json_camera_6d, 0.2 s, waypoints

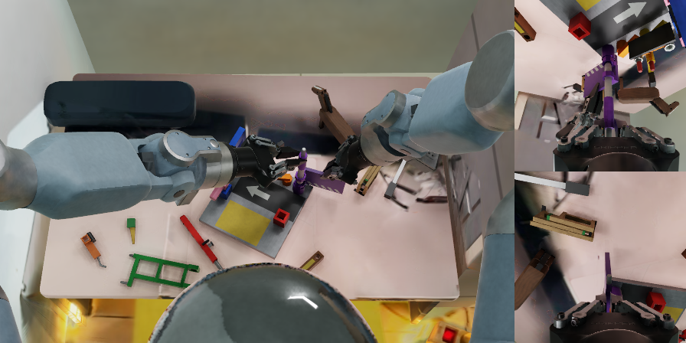R 129 7 1258, -40 28 88, -31 86 -41, 7. L 78 -24 1181, 74 -6 67, -42 -82 40, 15. Camera 1215, 0 -43 -90
{"right": {"position": [0.129, 0.007, 1.258], "rotation": [0.864, 0.434, 0.254, -0.310, 0.858, -0.410], "gripper": 0.007}, "left": {"position": [0.078, -0.024, 1.181], "rotation": [-0.519, 0.576, 0.631, -0.423, -0.815, 0.395], "gripper": 0.015}}

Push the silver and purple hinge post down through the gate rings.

{"right": {"position": [0.129, 0.007, 1.258], "rotation": [0.864, 0.434, 0.254, -0.310, 0.857, -0.411], "gripper": 0.000}, "left": {"position": [0.077, -0.021, 1.188], "rotation": [-0.520, 0.576, 0.630, -0.423, -0.815, 0.396], "gripper": 0.000}}
